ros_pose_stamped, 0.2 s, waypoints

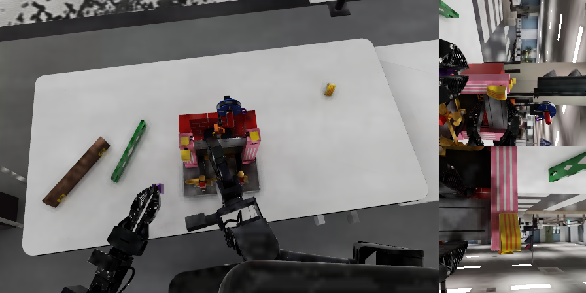R 440 23 150, 99 16 -7, 7 -1 100, 58. L 345 193 137, 82 -57 0, -57 -82 -2, 8. Camera 141 58 925, 35 -7 -93, -19 -98 0
right_pose: {position: {x: 0.4397, y: 0.0227, z: 0.1503}, orientation: {x: 0.478, y: 0.551, z: 0.524, w: 0.439}}
right_gripper: {position: 0.0576}
left_pose: {position: {x: 0.3450, y: 0.1929, z: 0.1369}, orientation: {x: 0.673, y: -0.215, z: 0.678, w: 0.205}}
left_gripper: {position: 0.0077}

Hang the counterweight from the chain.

right_pose: {position: {x: 0.4387, y: 0.0228, z: 0.1382}, orientation: {x: 0.481, y: 0.553, z: 0.522, w: 0.437}}
right_gripper: {position: 0.0165}
left_pose: {position: {x: 0.3450, y: 0.1927, z: 0.1370}, orientation: {x: 0.674, y: -0.215, z: 0.677, w: 0.205}}
left_gripper: {position: 0.0000}
